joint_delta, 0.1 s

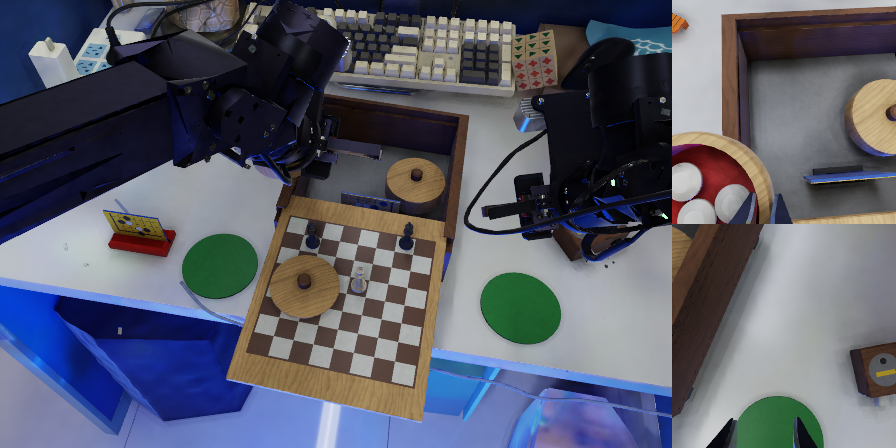R joints 14 103 84 -37 -3 -4, 453 -190 134, 49 17 -85, 30 -95 -1, 25. L joints -33 118 105 -40 -14 -18, 482 54 162, 61 -12 -78, -15 -99 3, 8. Camera 75 -28 605, 57 8 -82, 13 -99 0

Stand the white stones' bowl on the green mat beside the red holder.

R544550562482562592501 L521432395554551564492
